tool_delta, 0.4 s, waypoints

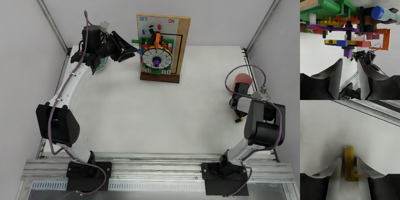R 479 943 464, 66 72 23, 33 0 -94, 31. L -83 646 607, 68 37 64, 52 -85 -5, 30. Camera 962, -1 87 50, 100 1 0

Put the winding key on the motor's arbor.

R500500500500500500469 L501500500500500500501
